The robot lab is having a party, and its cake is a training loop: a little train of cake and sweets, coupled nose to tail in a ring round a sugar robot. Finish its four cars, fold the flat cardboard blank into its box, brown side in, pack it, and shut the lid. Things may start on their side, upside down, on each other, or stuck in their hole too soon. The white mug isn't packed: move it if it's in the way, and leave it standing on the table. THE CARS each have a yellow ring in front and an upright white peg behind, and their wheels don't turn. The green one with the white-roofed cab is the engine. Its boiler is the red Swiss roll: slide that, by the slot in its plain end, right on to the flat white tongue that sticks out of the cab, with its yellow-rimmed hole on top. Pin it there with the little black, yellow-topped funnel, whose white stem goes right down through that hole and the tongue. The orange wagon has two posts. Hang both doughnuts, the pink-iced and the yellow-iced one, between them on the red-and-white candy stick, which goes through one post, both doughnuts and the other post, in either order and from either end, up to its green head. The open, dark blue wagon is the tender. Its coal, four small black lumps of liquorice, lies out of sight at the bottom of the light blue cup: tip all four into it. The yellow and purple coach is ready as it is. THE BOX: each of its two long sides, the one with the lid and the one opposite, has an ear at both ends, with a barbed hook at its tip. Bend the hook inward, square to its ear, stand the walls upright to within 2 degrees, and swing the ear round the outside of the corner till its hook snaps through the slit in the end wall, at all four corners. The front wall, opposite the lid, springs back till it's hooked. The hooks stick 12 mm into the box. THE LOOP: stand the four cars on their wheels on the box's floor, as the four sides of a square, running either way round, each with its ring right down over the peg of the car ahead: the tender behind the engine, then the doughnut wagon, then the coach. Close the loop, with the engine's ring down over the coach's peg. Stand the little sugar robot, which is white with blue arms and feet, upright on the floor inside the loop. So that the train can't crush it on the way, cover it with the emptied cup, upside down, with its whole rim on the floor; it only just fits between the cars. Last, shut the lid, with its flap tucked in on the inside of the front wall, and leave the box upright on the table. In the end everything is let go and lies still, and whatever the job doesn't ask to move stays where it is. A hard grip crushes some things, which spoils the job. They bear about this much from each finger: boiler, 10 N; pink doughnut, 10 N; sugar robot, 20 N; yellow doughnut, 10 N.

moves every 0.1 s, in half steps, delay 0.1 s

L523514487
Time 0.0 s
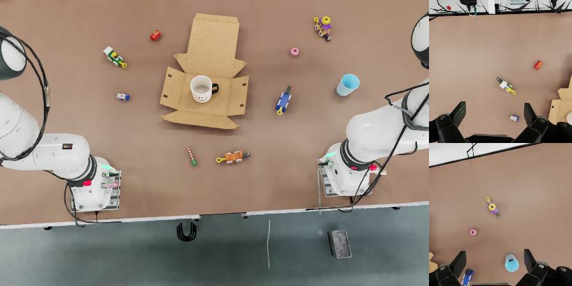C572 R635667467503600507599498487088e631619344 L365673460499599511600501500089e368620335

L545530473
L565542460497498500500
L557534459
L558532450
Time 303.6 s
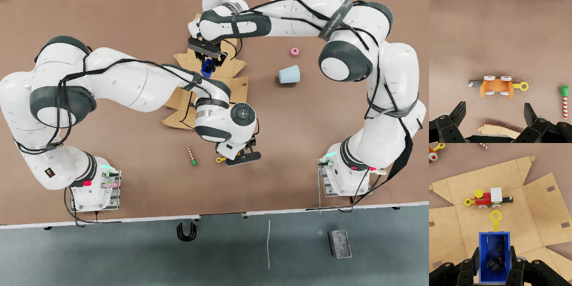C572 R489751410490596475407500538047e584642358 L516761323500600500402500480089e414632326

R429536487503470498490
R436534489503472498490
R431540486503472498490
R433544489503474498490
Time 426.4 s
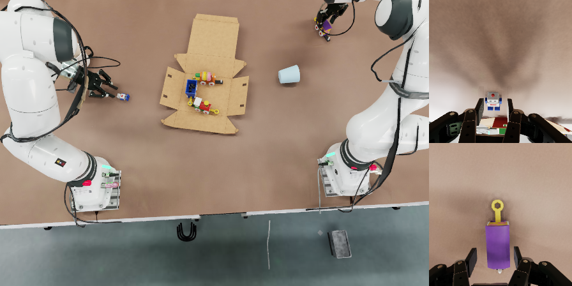C572 R630773486500600499593501537060e633646383 L382781398573567484522499598039e382638359

R502524519 L510516487
R502520519 L510516487
R502516519 L509516485
R502516519 L505514486
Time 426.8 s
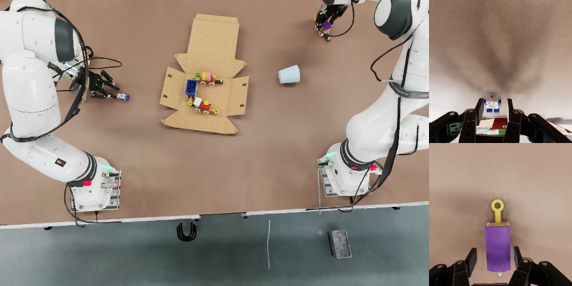C572 R630774486500600499593501537060e633646384 L383782398573567484522499598039e383638360

R502516519 L502510486
R503516518 L500508487
R502512516 L501506489
R503508513 L501506489
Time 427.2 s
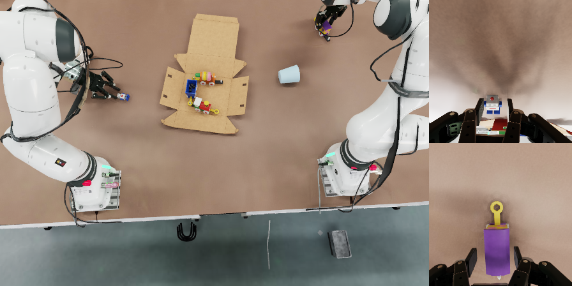C572 R630775487500600499593500537060e633647384 L384783398573567484522499598039e383639360

R502502509 L501504489
R502498503 L502500493
R502496499 L502496496
R502496496 L500494500
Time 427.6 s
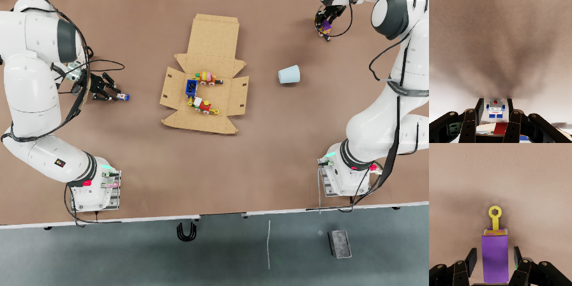C572 R630777489500600500593500537060e633649386 L384784396571568484522500597039e384639360

R504496495 L498492501
R504498495 L498492501
R504498495 L500492503
R502498493 L501492502
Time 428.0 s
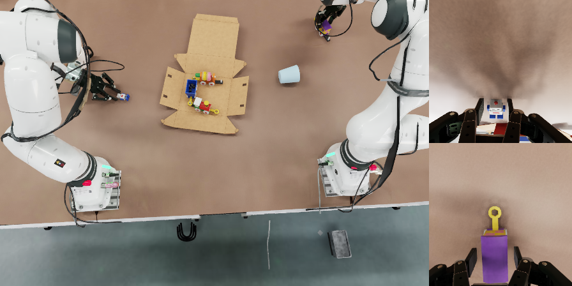C572 R630776489500600500593500537060e633649386 L384784396571569484522500597039e384639360

R501498494 L503494500
R501498494 L503496500
R501498494
R501498494
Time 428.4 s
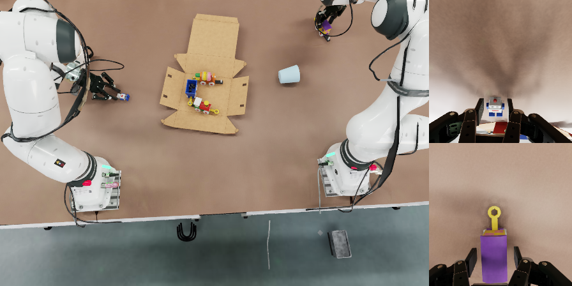C572 R631776489500600500593500538060e633649386 L384783396571568485522499598039e384638359

R501498494
R501498494
R501496494500500500460 L499500498498500501480
R499496496500500500460 L499500498498500501480
R499496496500500500460 L499500498498500501481
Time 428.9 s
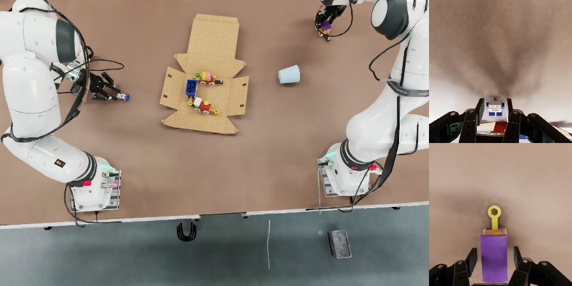C572 R631777488501600500593500538060e633649386 L384783396571568485522499598038e384638359

R499496496500500500460
R499496496500500500462
R499496496500500500462
R500496497500500500462
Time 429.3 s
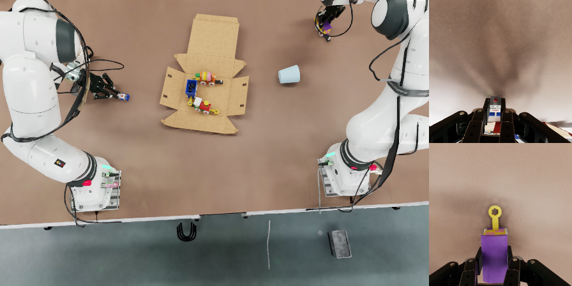C572 R631777488501600500593500538038e633649386 L384783396571568485522499598019e384638359

hold
hold
hold
hold
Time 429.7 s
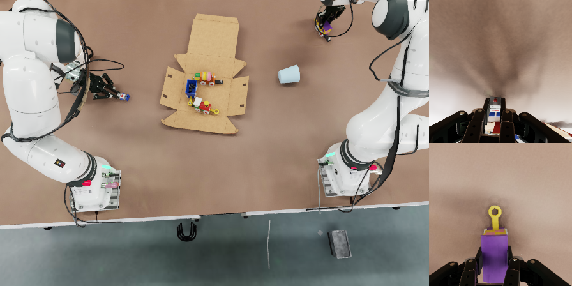C572 R631776488501600499593500538038e633648385 L384783396571568485522499598019e384638359

hold
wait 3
R498472501 L499498498
R498442501 L500496500
R498426501 L500494500
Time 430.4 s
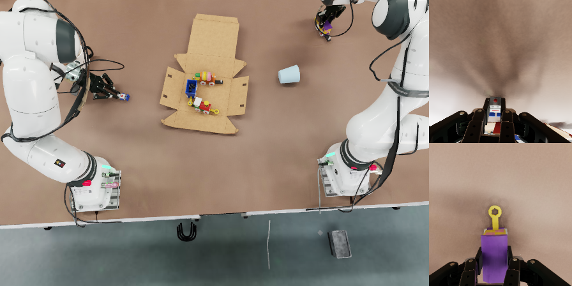C572 R631775488501600500593499538038e633647385 L384783396571569484522500598019e384638359

R480418488498502501490 L503492500
R461422472500506503490 L502490499
R445434462500508503490 L502488499
R428450450500510503490 L500486500
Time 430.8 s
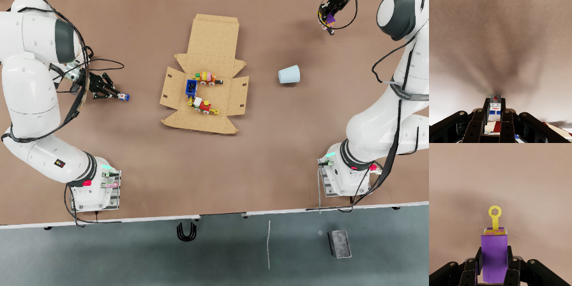C572 R629763487501600500593499538038e632642380 L384782396571569484522500598019e384637358

R419462441498512501490 L500484500
R413470436498512501490 L500484500
R435482452498510501490 L502488499
R438484452500512503490 L503488500
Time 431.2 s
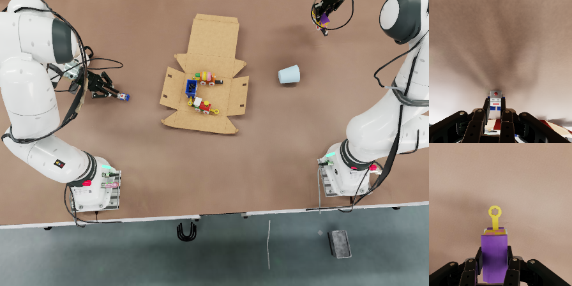C572 R618757480501600499594499535038e629636374 L384780396571569484522500598019e383636357

R436486453501512502490 L503488500
R427484448501514502490 L500486500
R438488462502512503490 L500488500
R434488460502512503490 L500486500
